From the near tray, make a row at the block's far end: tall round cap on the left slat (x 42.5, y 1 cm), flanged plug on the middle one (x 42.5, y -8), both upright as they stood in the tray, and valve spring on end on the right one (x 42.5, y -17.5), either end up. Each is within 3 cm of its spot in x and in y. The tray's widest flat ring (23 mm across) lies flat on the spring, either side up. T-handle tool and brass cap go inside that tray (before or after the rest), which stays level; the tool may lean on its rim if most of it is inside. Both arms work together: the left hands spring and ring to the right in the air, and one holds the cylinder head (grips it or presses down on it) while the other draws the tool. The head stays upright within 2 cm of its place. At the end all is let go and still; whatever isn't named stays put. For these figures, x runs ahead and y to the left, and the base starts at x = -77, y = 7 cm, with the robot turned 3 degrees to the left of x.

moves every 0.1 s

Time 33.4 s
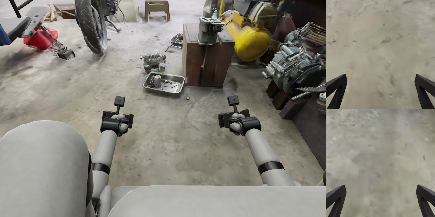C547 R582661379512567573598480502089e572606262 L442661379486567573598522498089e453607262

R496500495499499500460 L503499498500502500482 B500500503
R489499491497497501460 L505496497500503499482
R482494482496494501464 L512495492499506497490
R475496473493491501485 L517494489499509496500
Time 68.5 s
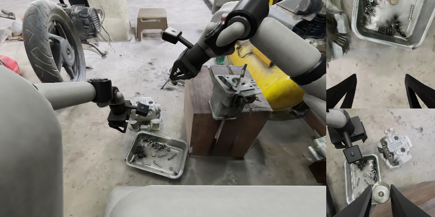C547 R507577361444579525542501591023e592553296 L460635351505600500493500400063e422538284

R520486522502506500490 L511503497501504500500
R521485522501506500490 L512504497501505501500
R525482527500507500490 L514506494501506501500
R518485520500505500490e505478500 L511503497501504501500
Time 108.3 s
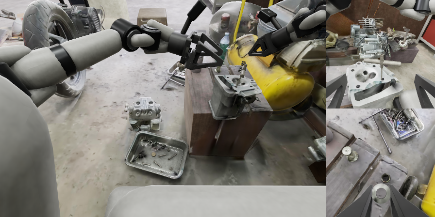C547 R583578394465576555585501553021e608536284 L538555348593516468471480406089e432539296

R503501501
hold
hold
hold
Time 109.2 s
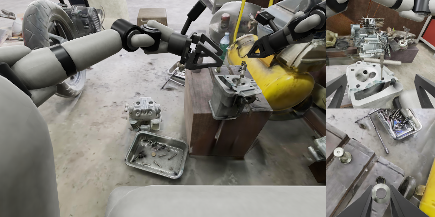C547 R584581398467576556585499552021e606537286 L538555348593516468471479407089e432539296

R493517511
R492517508
R494512503
R496511500
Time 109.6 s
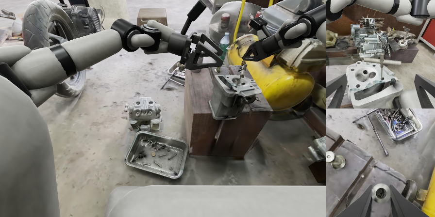C547 R583586401467576556585499552021e603540289 L538555348593516468471479407089e433539296

R498508499
R499505499
R499503498
R499502499
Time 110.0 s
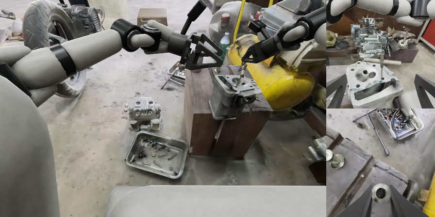C547 R583588401467576556585499552021e603541289 L538555348593516468471479407089e433539296

R499501499500499500516
R499501499500499500516
R499501499500499500513
R498500499
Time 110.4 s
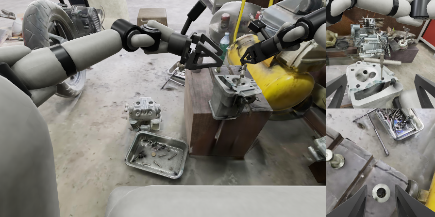C547 R583588401466576556585499552035e603541289 L538555348593516468471479407089e433539296

R498500499
R498500499
R498500499
hold
hold
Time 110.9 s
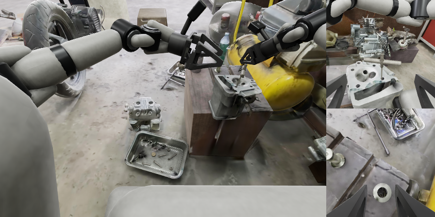C547 R582589401466576555585499553035e603541289 L538555348593516468471479407089e433539296

R499495499
R500491498
R501479494500499501500
R501470490
R502459483501496503500
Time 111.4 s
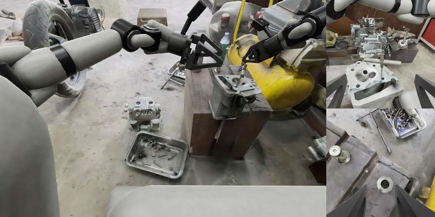C547 R582584397464576554584502554035e606538286 L538555348593516468471479407089e432539296

R501452478502493505500
R502451471502491508465
R502452467502490509465
R498463466501490508478
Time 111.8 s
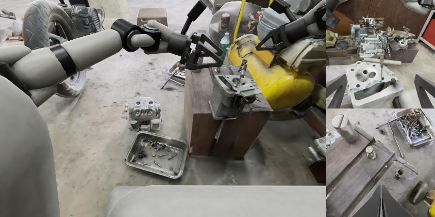C547 R582567385449570549576510565001e612529276 L538555348593516468471479407089e433539296

R495473467501491507500
R493480471501492506500e512489476
R492488469501493506500e511489474
R489495465500492506500
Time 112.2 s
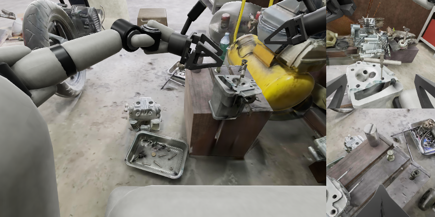C547 R579557374437563545566515573000e617523266 L538555348593516468471479407089e433539296

R488498463499492506500
R489498464499492506500
R488497464500492506500
R487498463500492506500
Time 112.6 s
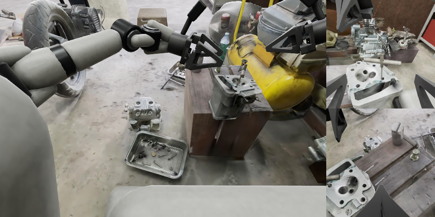C547 R573556360426557537556520581000e618514255 L538555348593516468471479407089e433539296

R487499463500493506500
R487499465500493506500
R487499469500494505500
R491499480500496503500
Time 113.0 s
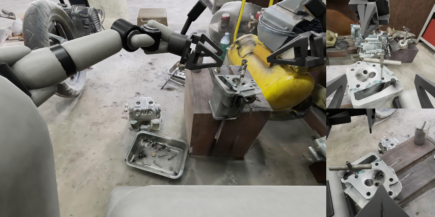C547 R569558348419551530547524585000e616506247 L538555348593516468471479407089e433539296

R490501485500497502500
R489502486500497502500
R488503485499497503500
R491501489500498502500
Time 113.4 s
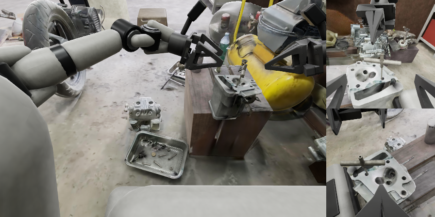C547 R566559343417549527543526586000e615504245 L538555348593516468471479407089e433539296

R493500491500498502500
R493500493
R493501494
R492503495
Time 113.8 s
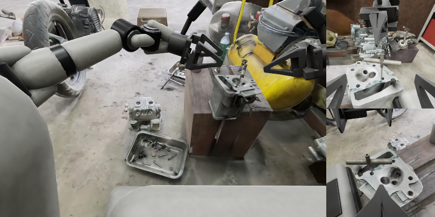C547 R565560341416548525541527587000e614504244 L538555348593516468471479407089e433539296

R492504495
R494503496
R496501498
R498500500
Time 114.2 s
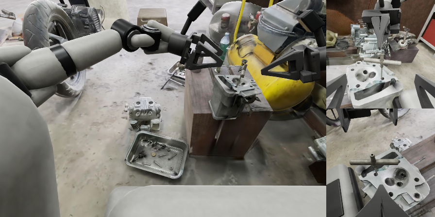C547 R563561340415547524540527587000e614504244 L538555348593516468471479407089e433539296

R498499500
R498499500
R498499500
R498499500
R498499500
hold
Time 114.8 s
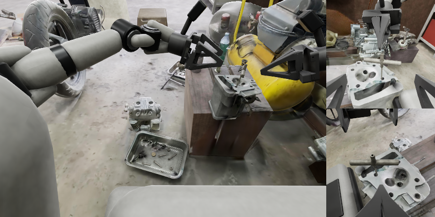C547 R563561340415547525541527587000e614503244 L538555348593516468471479407089e433539296

hold
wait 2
R497504500 L503502499500501499500
R495509500 L506503498500502499500
R491517500 L514507495500505499500
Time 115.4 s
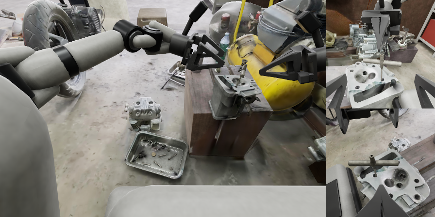C547 R562562340416548526542526587000e614504244 L540556347593516466469479407089e434540297

R490524500 L519510492499507498500
R489522499 L522511490499507498500
R492516499 L520508491500506498500
R495512500 L516505493500505498500
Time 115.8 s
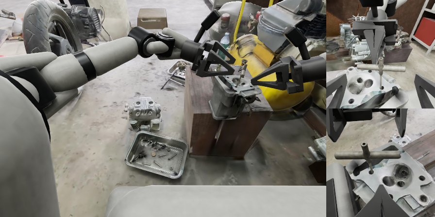C547 R560570340416548526542526587000e616507247 L547560344590514458461479410089e439544300

R496509500 L511503495500503498500
R497507500 L509504496
R498505500 L507503497500502499500
R499505500 L507502497
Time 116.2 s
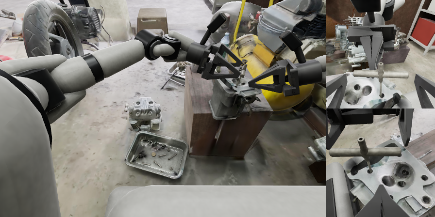C547 R559572340416548525541526587000e616509248 L551560342588513455458479412089e442545302

R499505500 L507502497
R500505500 L506502497
R500505500 L506502497501501499500
R500505500 L506501497
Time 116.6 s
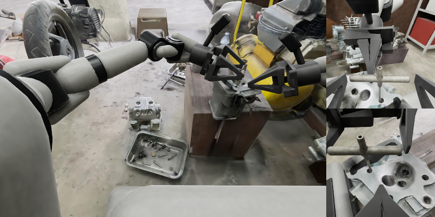C547 R559572340416548526541526587000e616509248 L553561341587513453456479413089e443546302

R500505500 L505501498500501499475
R500505500 L502501500500500500475
R501505500 L500501501500499500485
R501504500 L500501501500499500489
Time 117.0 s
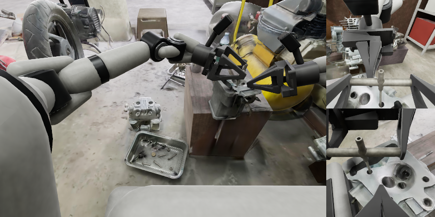C547 R558572340416547526541525588000e616509248 L554561341587512453456479413075e444546302

R502504500 L500501500500500500489
R501503499 L500501500500500500489
R501503499
R501503499
R500503499
R500503499
R500503499
R500503499
R500503499
R500503499
R500503498
R500503498
R500503499
R500503499
R500503499
R500503499 L500498500
R500503499 L500497501500498500490
R500503498 L501488502501496501490
R500503498 L502480505501494501490
R500503499 L502467507501493501490
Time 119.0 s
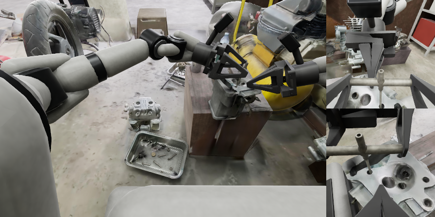C547 R558572340415547526541525588000e616509248 L554559341589514457461478411075e443544302

R501503499 L502457507501493500490
R501503499 L501463505502496499490
R501503498 L501465506502496499490
R501503498 L501465509500493501490
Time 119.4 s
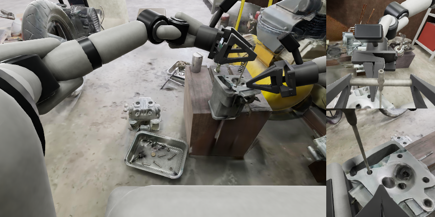C547 R558572340415547525540525588000e616510248 L555548343592515464467478408075e442538302

R502503499 L501464508501494500490
R502503499 L498459507503495500490e499486500
R501503498 L494461508502494502490e498485499
R501503498 L494471507502496501490
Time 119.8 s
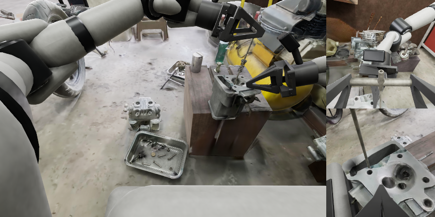C547 R558572340415547525540525588000e616510248 L554537346594518470474478406075e441534302

R502503499 L483479508504498504490
R502503499 L472484510504499507490
R501503498 L476484510504499505490
R501503498 L476493509505499506490
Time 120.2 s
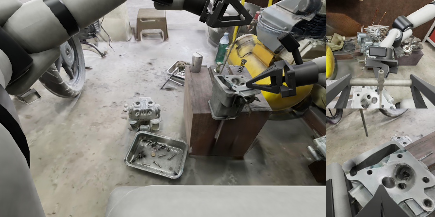C547 R558572340415547525540525588000e616510248 L546532349593526473478482404075e438527299

R501503498 L471507505504501508490
R502503498 L466510507505501509490
R502501499 L468514506505501509490
R502499499500501499500 L472519503505501509490
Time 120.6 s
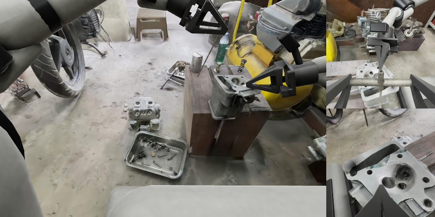C547 R558572340415547525540525588000e616510248 L535539352588539473478484404075e434524296

R501498499 L472522502505501509490
R502498500 L482512500503501505490
R503493500501503498500 L484512498503502505490e492503495
R505489500501505497500 L481518497505503507490
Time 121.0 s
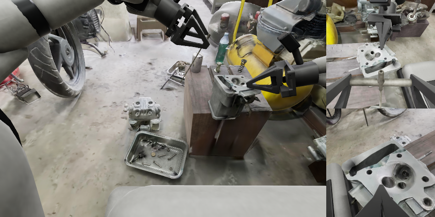C547 R558572340416548527543525587000e616509248 L527547352583550474478486403075e431524293

R507484501502506496500 L475525499505502508490
R504485502502504497500 L482514501503501505490
R508481502503504497500 L486516497503502506490
R514476503504505497500 L484522495505502507490
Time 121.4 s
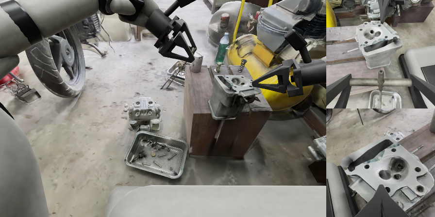C547 R562570340421552532549523584000e614505244 L519557351577559475477489403075e428524291

R520473503505506496500 L480527493505502509490
R512478503504504497500e495492485 L486516497503501505490
R513481503504504498540e496495486 L490516495503501505490
R520478507505504497540 L490522491505502507490
